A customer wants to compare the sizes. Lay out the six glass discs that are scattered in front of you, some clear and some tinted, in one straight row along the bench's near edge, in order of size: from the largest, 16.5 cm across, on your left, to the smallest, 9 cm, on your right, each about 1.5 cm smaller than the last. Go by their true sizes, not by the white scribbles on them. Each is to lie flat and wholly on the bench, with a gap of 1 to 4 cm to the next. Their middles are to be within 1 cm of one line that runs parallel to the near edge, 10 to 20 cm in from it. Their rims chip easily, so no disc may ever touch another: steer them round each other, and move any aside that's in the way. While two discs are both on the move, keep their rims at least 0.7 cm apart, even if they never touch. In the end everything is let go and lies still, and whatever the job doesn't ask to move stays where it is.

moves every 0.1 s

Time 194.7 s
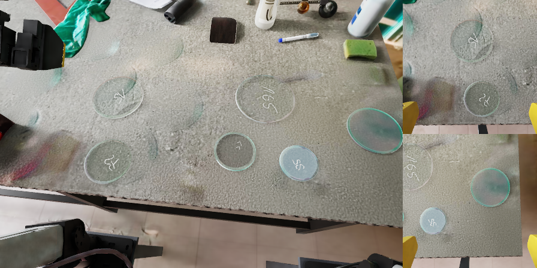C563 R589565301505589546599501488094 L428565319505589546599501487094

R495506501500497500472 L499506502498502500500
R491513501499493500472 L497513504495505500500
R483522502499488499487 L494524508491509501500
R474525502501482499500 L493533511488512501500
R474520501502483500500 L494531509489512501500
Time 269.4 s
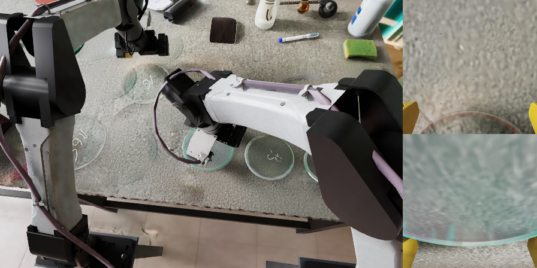C563 R505637324517593534410501544094 L451631388499592540600500502094

R501501484497494499500
R503501487497496500500
R504501489498497500500
R504501489498498500500
R504501490497498500500
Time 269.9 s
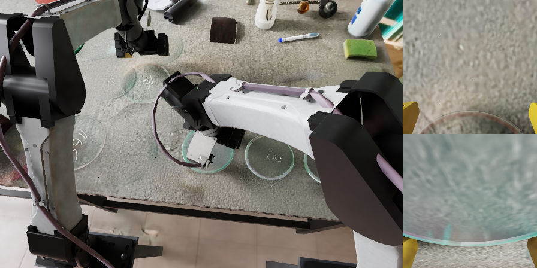C563 R505637323516593534409501541094 L451631388499592540600500502094

R504501490497498500500
R503500493
R503500493
R503500493
R503500495
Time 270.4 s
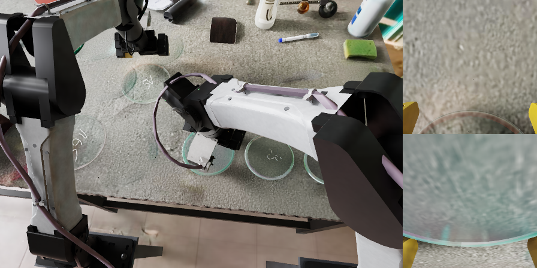C563 R504637322515593533408501540094 L451631388499592540600500502094

R503500496
R503500498
R503500499
R503500499
R502487507502501501500 L500506500
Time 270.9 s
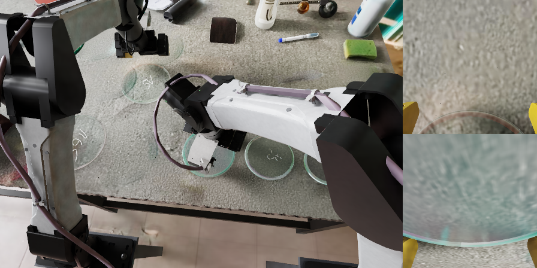C563 R505637321514594532408501539094 L451631388499592540600500502094

R500474516505501502500 L500512500500501500500
R499461523507501504500 L501518500
R497460527508501505500 L500519497
R500449528511502507500 L499523493497501501500
R509440525512503507500 L499522493497501501500
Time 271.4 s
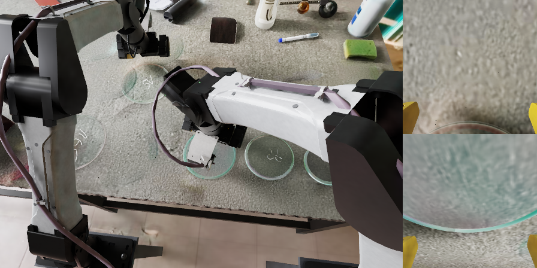C563 R504632321513595530407501536094 L452634389499591542600500502094

R509444523512504507500 L500518493
R510453520511507506500 L500515493
R513466515509511504500 L500512494
R524471508507518503500 L500510494
R533470503508525504500 L500510494
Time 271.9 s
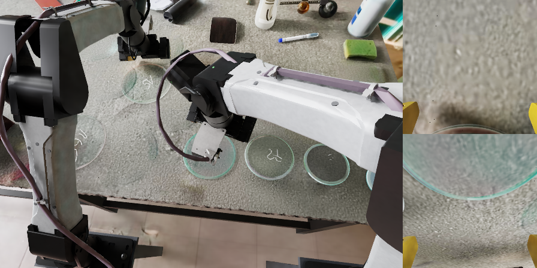C563 R509624320512594531409498542094 L452636389499591542600500502094

R541473500508530504500 L500510494
R543477499508532504500 L500509495
R544482499508533503500 L500512494
R545485498508534502500 L500515493
R545485498509534502500 L500512484497501500500
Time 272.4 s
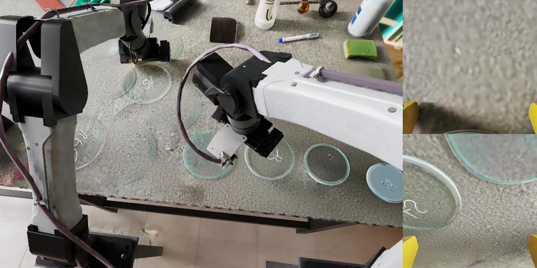C563 R524622313519595524428498569094 L451638389499590544600500502094

R545485498509534501500 L500510476493501500500
R545485498509534501500 L500509470491500500500
R544486498509533501500 L501508467491499500500
R545487498509533501500 L502507465491498500500
R544487497509533500500 L504507466492497500500
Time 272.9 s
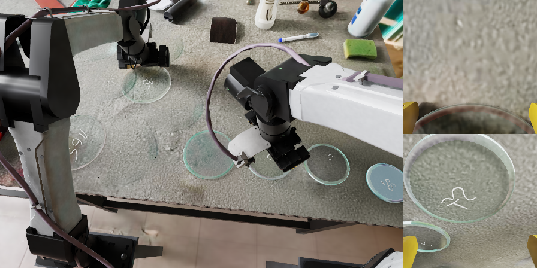C563 R540623306527595514457499590094 L451638382498591541600501503094

R544488496509532500500 L504507466493496500500
R544489495508532500500 L504507466493496499500
R544489495508532500500 L504507467494496499500
R544490494508532500500 L504506468494496499500
R543490494508531500500 L505506467495496499500
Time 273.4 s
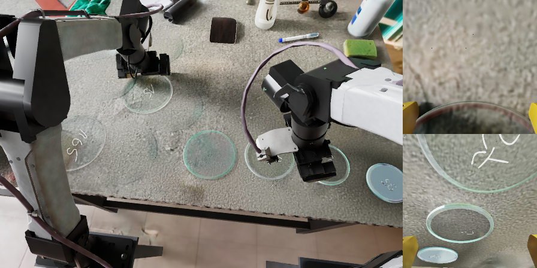C563 R556623299531595504492498600094 L452638373497593538600501506094

R543491493508531500500 L505506467495496499500
R543491493508531499500 L505506466495497499500
R544491491507530499500 L505505466496497499500
R544491491507530498500 L505505466496498499500
R545491490507530498500 L505505465495498500500
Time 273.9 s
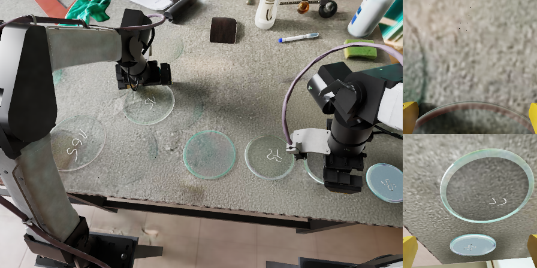C563 R572623292530595494527498596094 L453638364496593537600501509094

R545491490506529498500 L506504466496499500500
R546492489506529497500 L506504465496500500500
R546492489506529497500 L505504465496501500500
R546492488505528496500 L505504465496501499500
R533491494505520496500 L503503473496501499500
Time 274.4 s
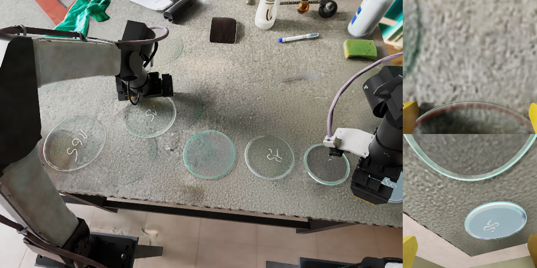C563 R588623286525596484559498581094 L455638354496593537600501509094

R533491492505520496500 L503503473496502499500
R539491489505523495500 L504503471497503499500
R534491492504519495500 L504503474497503499500
R533495489502519495500 L504502473496504499500
R536499485501521495500 L504502472496505499500
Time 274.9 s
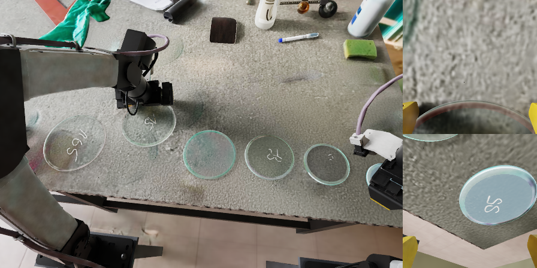C563 R598624280520596480576498565094 L456638347496593537600502506094

R533499487500519495500 L504502474496505499500
R531506486499518496500 L504502475497506499500
R529511486498517496500 L504502475497506499500
R529514484497517497500 L504502474497506499500
R522508492498512496500 L504502480497505499500
